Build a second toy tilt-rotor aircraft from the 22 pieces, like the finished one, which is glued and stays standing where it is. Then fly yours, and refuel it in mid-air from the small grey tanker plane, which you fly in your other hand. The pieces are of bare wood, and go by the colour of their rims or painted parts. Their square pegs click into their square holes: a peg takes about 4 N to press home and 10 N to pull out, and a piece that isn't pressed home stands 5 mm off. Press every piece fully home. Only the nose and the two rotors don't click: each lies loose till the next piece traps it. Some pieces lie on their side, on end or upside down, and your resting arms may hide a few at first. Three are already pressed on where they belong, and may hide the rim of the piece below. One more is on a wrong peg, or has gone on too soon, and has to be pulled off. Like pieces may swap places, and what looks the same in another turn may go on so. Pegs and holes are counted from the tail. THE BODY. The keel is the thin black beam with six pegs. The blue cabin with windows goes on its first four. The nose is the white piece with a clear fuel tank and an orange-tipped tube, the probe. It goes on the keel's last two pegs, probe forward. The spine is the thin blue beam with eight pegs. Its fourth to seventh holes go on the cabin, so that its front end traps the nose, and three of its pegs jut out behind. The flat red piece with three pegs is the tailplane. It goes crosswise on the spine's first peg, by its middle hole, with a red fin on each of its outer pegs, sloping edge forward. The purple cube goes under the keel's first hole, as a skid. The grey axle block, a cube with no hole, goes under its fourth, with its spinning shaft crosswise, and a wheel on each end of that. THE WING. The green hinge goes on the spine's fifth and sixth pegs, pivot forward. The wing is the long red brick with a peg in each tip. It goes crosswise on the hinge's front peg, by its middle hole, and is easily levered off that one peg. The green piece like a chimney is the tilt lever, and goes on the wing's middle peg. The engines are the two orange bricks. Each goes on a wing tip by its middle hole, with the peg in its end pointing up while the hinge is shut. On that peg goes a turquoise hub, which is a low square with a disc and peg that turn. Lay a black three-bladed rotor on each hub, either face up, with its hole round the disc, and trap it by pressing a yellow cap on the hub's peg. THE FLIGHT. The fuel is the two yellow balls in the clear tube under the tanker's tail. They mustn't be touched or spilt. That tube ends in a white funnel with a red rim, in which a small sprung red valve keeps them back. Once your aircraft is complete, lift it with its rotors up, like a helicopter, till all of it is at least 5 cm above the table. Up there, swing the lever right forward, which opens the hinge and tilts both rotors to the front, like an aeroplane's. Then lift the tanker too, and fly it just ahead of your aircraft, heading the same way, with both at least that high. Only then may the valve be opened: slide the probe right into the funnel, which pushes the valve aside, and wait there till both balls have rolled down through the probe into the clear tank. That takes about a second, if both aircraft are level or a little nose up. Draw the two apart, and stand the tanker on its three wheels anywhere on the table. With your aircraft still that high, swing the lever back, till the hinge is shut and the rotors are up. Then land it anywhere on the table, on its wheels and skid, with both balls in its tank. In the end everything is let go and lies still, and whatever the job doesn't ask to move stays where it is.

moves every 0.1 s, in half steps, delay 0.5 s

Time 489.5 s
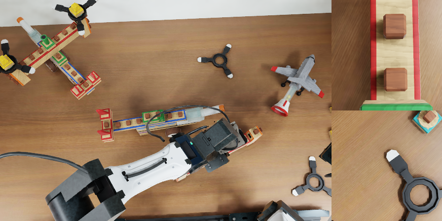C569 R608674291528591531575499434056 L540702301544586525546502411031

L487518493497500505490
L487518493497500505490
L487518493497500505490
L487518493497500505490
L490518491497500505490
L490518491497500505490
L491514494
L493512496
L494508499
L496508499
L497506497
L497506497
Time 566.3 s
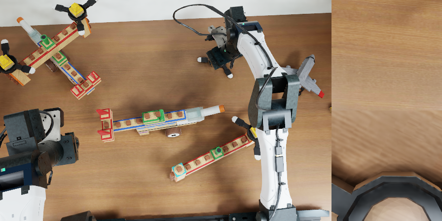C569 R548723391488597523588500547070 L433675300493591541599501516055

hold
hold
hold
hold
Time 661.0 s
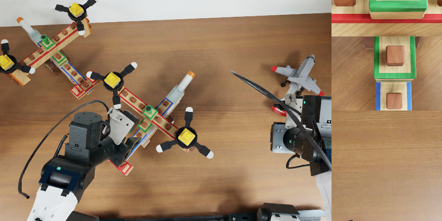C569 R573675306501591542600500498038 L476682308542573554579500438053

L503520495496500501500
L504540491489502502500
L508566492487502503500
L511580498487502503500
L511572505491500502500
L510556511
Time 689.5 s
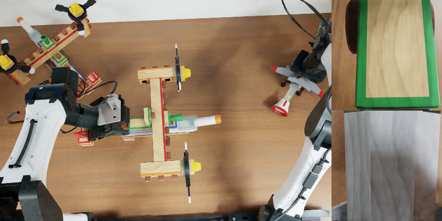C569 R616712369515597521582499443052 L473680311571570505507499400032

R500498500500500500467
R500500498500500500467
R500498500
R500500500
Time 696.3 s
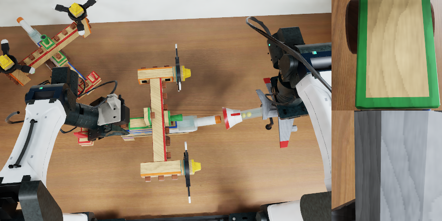C569 R575665319531595505510502401034 L473680311571570505507499400032

R482530490490502498490
R482532490490502498490
R480530489490502500490
R480530489490502500490
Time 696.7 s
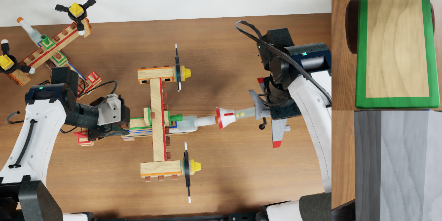C569 R571666319531595506509503401034 L473680311571570505507499400032

R478530491490502500490
R474530488489502502490
R472532487489502502490
R477530486491502502490
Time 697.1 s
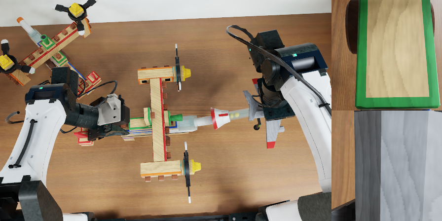C569 R568667319532595506509503400034 L473680311571570505507499400032

R478528487491504504490
R484526488491504504490
R486526490491504504490
R488526491491504504490
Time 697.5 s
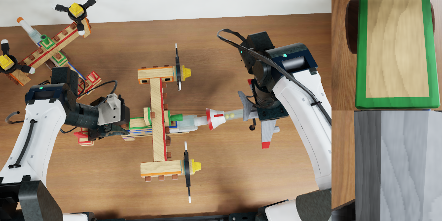C569 R565668319533594506509503400034 L473680312571570505507499400032

R488524491491504504490
R488524489493502504490
R488524491493502504490
R490520491491500504490
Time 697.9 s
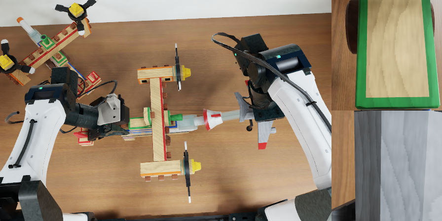C569 R564668318534594506508503400034 L473680312571570505507499400032

R491514494493500504490
R493510494495498503490 L504496499
R495506495 L504496499
R495502497 L506494499
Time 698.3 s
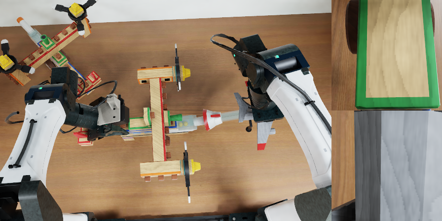C569 R564669318534594504507502400034 L473680312571571505507499400032

R496500499 L506494499
R496500499 L506494499
R496500499 L506494499
R496500499 L506494499
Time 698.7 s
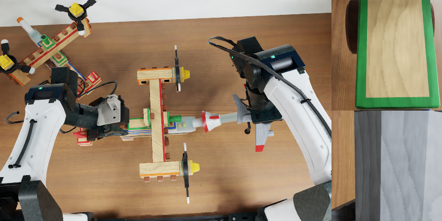C569 R564671317534594502506500400034 L472681311569572505507500400032

R496500499 L506494499
R496500499 L506494499
R496500499 L506494499
R496500499 L506494499
R496500499 L506494499
R496500499 L506494499
R496500499 L506494499
L506494499
L506494499
L506494499
R506498499501502502490 L506494499
R516494500502504500490 L506494499
R525492500502506500490 L506494499
R534488502502506500490 L506496499
R545482502505506497490 L506496499
R552478504506504493490 L504496499
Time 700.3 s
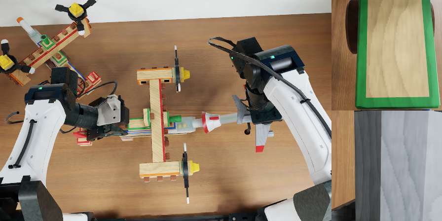C569 R563671317534594501507499400034 L472681311569572505507500400032

R562472506506504491490
R572470507507506489490
R586464510510506486490
R596458512512506482490 L496504501
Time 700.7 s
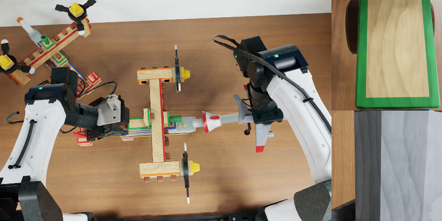C569 R564672317529596499506497400034 L473680311570572505507500400032

R594454512512504482490 L496502501
R589454513510504482490 L496504499
R575458512510502482490 L496502501
R568462510509502480490 L498502500
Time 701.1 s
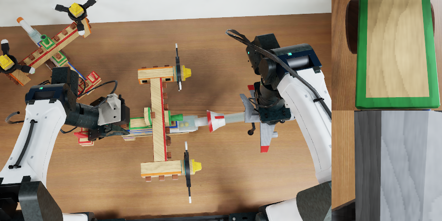C569 R568671317524597497506496400034 L473680311571570505508499400032

R565468505507504479490 L498502500
R569470504507506479490
R568498500503506480490
R564524497498506481490
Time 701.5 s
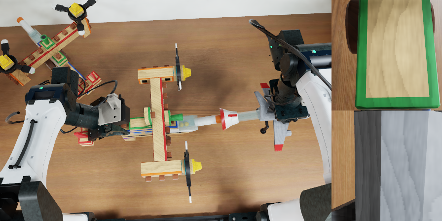C569 R576669317523597498506497400034 L473680311571570505508499400032

R559576485492506484490
R557614474487508485490
R555624474491508488490
R553618475495508486490
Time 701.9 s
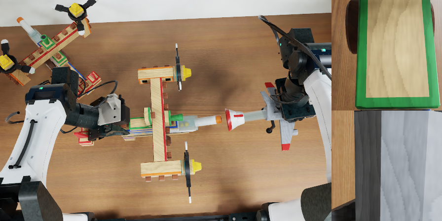C569 R579669318523597499508497400034 L473680311571570505507499400032

R551594483499508485490
R546576486499508485490
R547558493500508484490
R546550494498508483490
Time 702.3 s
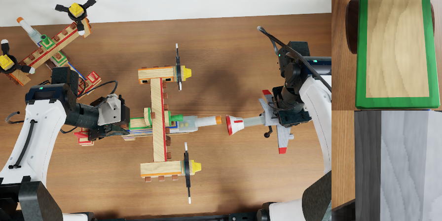C569 R581688317521598496509494401034 L473680311571570505507500400032

R547540493498508481490
R547532493498510481490
R548524489496512481490
R548524489494512480490
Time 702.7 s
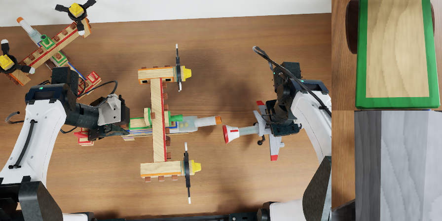C569 R582702317519598500510498401034 L473680311571570505507500400032

R548522489494512480490
R548520489496512481490
R549516493498512481490
R546514494498512481490
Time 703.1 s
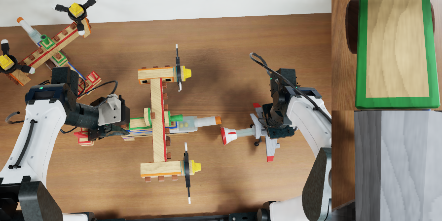C569 R582709318518598502512500401034 L473680311571570505507500400032

R545514490496512483490
R544514486494512482490
R543512483493512484490
R543512483493512484490
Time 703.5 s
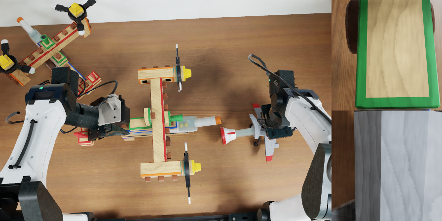C569 R582711320519598504511502401034 L473680311571570505507500400032

R543512483493512484490
R543512483493512484490
R540512481492510484490
R538512480491510486490
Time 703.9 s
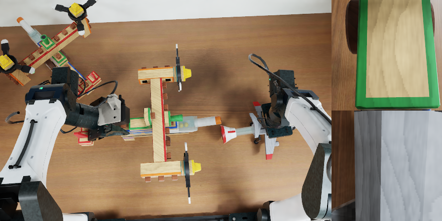C569 R583711321519598506511504401034 L473680311571570505507500400032

R531512481491508486490
R523508483492506490490
R518508484492506490490
R518508486492506490490
R520508486494506490490
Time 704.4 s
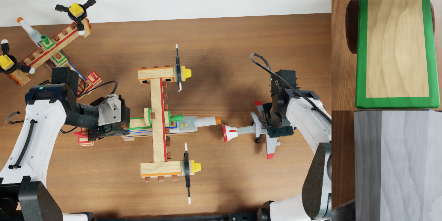C569 R585712321522597506509504401034 L473680311571570505507500400032

R519508488494506490490
R518508486492506490490
R518508486492506490490
R520508486494506490490
R519508488494506490490
R518508486492506490490
R518508486492506490490
R520508486494506490525
R519508488494506490525
R518506486494506490520
R513506487494504492500
R511506488496504493500
R511506488496502493500
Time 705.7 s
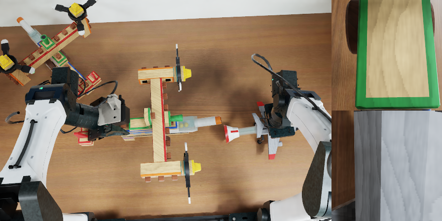C569 R586712320522597505509504400036 L473680311571570505507500400032

R501486504502498499500
R489466520510496502500
R486432525512496501500
R484400533516496502500
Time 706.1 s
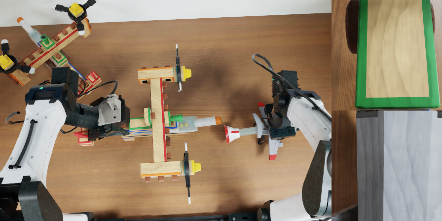C569 R586712320524597505508503400057 L473680311571570505507500400032

R486392540520496501500
R485398536521498499500
R487430520515498499500
R489450514512498501500
R491456520515498499500
R492456527516498500500
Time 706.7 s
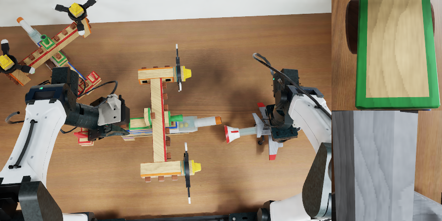C569 R586707318523597500508498400057 L473680311571570505507500400032

R493456529518498500500
R493456531518498500500
R493456531518498500500
R493456531518498500500
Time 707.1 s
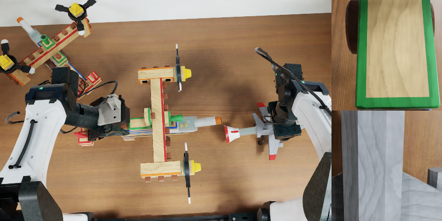C569 R585702316522597498508496400057 L473680311571570505507500400032

R492464525516498500500
R495478513508498500500
R497492505
hold
hold
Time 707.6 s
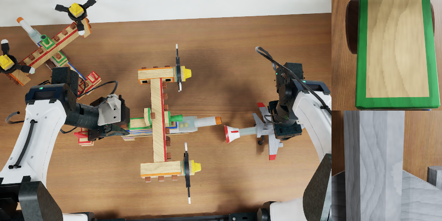C569 R585699318523597502508500400057 L473680311571570505507500400032

hold
hold
R498486508504500501500
R497474514506498501500
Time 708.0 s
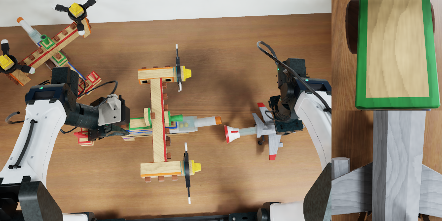C569 R584697320523597505509503400057 L473680311571570505507500400032

R490464514503488503500
R486462509501480506500
R469456509496454516485
R454450512495430523485
R438444510497406530492
R426444507500390535500
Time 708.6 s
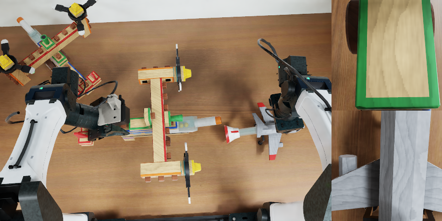C569 R584694321522597507510505401057 L473680311571570505507500400032

R418440501505382538500
R416436499511378540500
R415430496519376541500
R413426494527376543500
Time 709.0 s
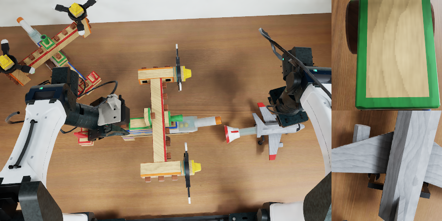C569 R579686322510599507534503406043 L473680311571570505507500400032

R414430490533380545500
R415436486535384545500
R414456480538386548500
R413476477540388550500
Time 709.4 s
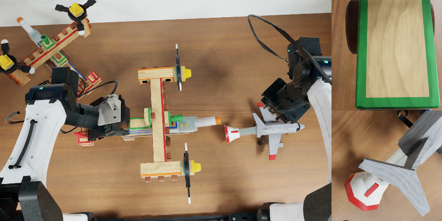C569 R568676321487599506577514438042 L473680311571570505507500400032

R410490479550384557500
R407498478557382563500
R408502480566386567500
R411500485576392569500
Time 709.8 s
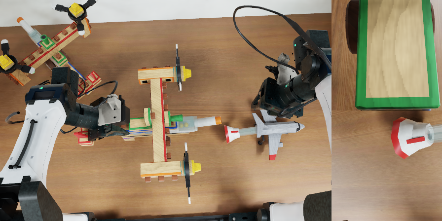C569 R558667319466594504592534483042 L473680311571570505507500400032

R418496491586404572500
R422492490590412572500
R429486489589426568500
R435482489587438566500
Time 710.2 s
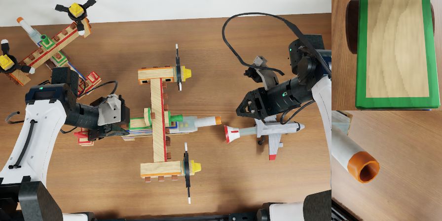C569 R546665316443582499574553542042 L473680311571570505507500400032

R436486483571452556500
R436490477557462546500
R447494481535476533500
R462494489519490523500
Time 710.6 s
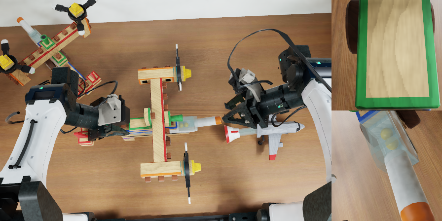C569 R533664315420559495521537591042 L473680311571570505507500400032

R478496499507500516500
R487498501497504512500
R495500497490504508500
R496504493490502508500
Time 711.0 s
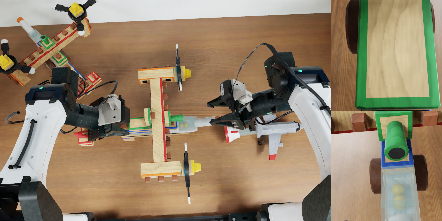C569 R525663314411545493496508600042 L473680311571570505507500400032

R496504491492500508500
R496504489492500508500
R496504489492500508500
R496504489492500506500
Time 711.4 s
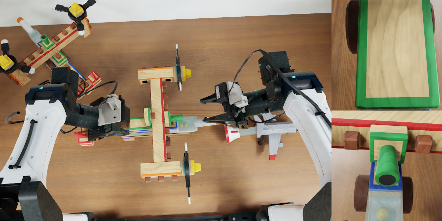C569 R522662316409541496494497600042 L473680311571570505507500400032

R497502493497500505500
R499500496
hold
hold
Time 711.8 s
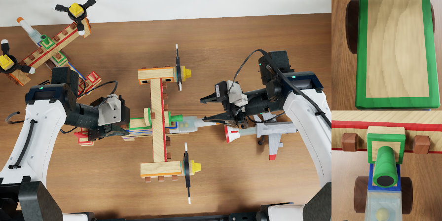C569 R521662316409541495494498600042 L473680311571570505507500400032

hold
hold
hold
R494506492498498500500
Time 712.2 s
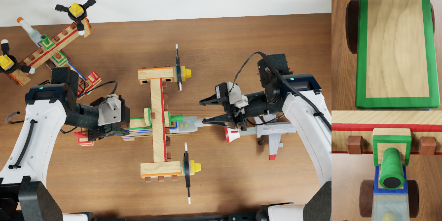C569 R521663315408538495494501600042 L473680311571570505507500400032

R487510485498496500500
R470520479496494499500
R460524478496494499500
R456524486492498498500
R460522495488502497500
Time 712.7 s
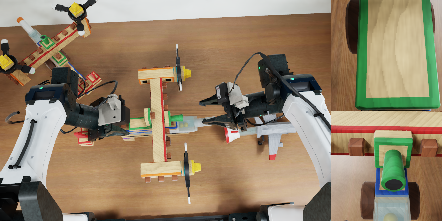C569 R521663315408538495494500600042 L473680311571570505507500400032

R467518500487506495500
R473520502485506494500
R481518504487508493500
R483518504490508491500
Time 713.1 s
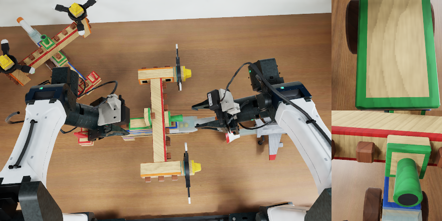C569 R515666312407537492489495599042 L473680311571570505507500400032

R485518503492506492500
R487516503494506492500
R491514510496508493500
R496510516497508493500
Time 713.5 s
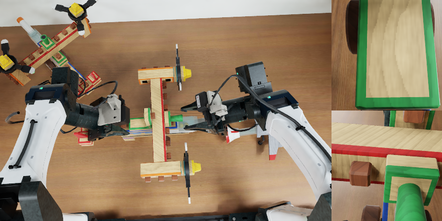C569 R509667312407535491489497599042 L473680311571570505507500400032

R499508514497508493500
R502508511499506494500
R502508509499504494500
R501508506501504494500
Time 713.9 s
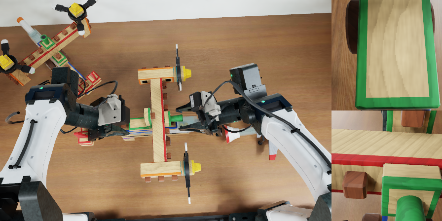C569 R506668313407535492491499600042 L473680311571570505507500400032

R501508506501504494500
R501508506501504494500
R501508504
R501504504
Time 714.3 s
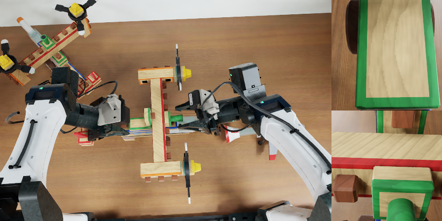C569 R506668313407535493492500600042 L473680311571570505507500400032

hold
hold
hold
hold
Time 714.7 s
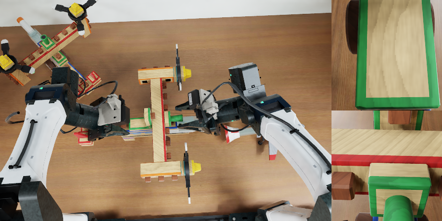C569 R506669314407537494494500600042 L473680311571570505507500400032

R500500500500500500495
R500500500500500500495
R500500500500500500495
R500500500500500500495
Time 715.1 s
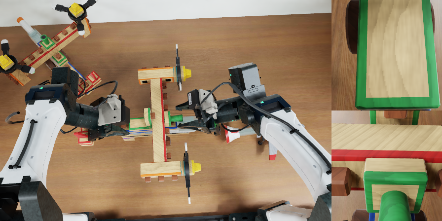C569 R506669314408538495494500600042 L473680311571570505507500400032

R500500500500500500495
R500500500500500500495
R500500500500500500495
R500500500500500500495
R500500500500500500495
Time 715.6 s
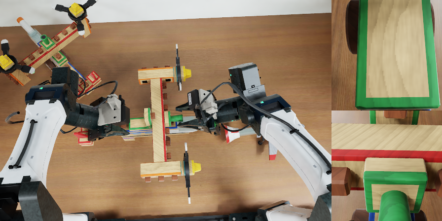C569 R506669314408538495494500600036 L473680311571570505507500400032

R500500500500500500495
R500500500500500500495
R500500500500500500495
R500500500500500500495
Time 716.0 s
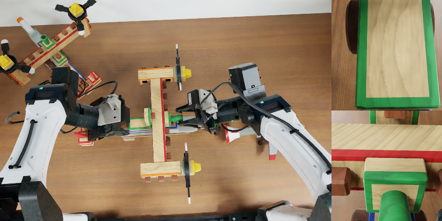C569 R506669314408538495494500600027 L473680311571570505507500400032

R500500500500500500495
R500500500500500500495
R500500500500500500495
R500500500500500500495
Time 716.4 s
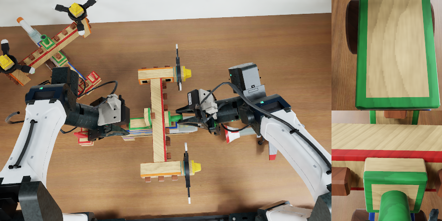C569 R506669314408538495494500600021 L473680311571570505507500400032

R500500500500500500508
hold
hold
hold
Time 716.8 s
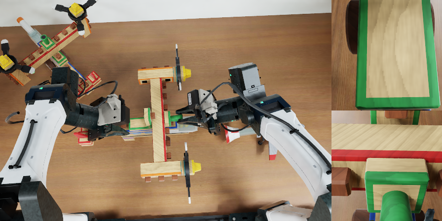C569 R506669314408538495494500600018 L473680311571570505507500400032

R498492501502500500500
R495482503504498501500
R489464504506498499500
R483446504509498498500
